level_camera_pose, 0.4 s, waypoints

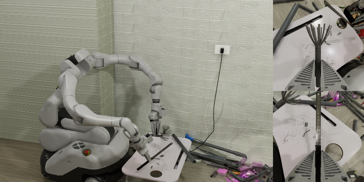R 83 1373 2091, 34 86 37, 56 13 -82, 16. L 142 1330 2356, -1 95 -30, -78 -19 -59, 16. Camera 1462, 0 38 92, 100 0 0
R521843773534586537556513418016 L535833839499595470422481441016

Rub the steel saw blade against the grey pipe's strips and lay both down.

R527840796524596513546500411010 L543836837511594469413494451000
